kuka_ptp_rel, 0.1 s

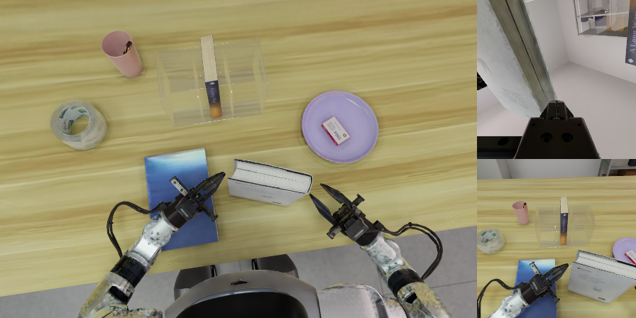R joints 21 -56 28 17 29 -81 15, 180 -179 160, 72 66 22, -55 74 -38, 25. L joints -8 38 -45 7 -19 -48 -12, 240 11 152, 51 -82 27, 79 57 25, 0. Camera 117 -4 764, 25 -4 -97, -14 -99 1

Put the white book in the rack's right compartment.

R: PTP_REL {A1 -2.64, A2 -5.02, A3 4.24, A4 -2.44, A5 11.08, A6 2.41, A7 11.13}
R: GRIP(50.9)
L: PTP_REL {A1 1.24, A2 4.67, A3 0.09, A4 -7.16, A5 -3.81, A6 7.37, A7 2.16}
L: GRIP(0.4)
